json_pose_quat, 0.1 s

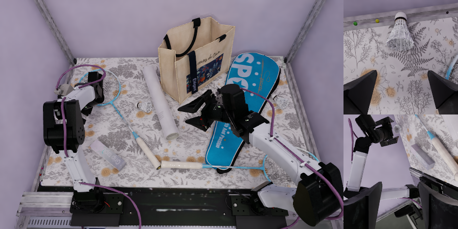R 265 -34 242, 46 77 -45, -33 -32 -89, 60. L 375 444 70, 7 81 -58, 99 -10 -2, 83. Camera -176 -14 975, 51 4 -86, 2 -100 -3
{"right": {"position": [0.265, -0.034, 0.242], "rotation": [0.513, -0.806, 0.276, -0.108], "gripper": 0.060}, "left": {"position": [0.375, 0.444, 0.070], "rotation": [0.314, -0.664, -0.592, -0.332], "gripper": 0.083}}

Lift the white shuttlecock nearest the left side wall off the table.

{"left": {"position": [0.375, 0.445, 0.070], "rotation": [0.315, -0.663, -0.593, -0.332]}}
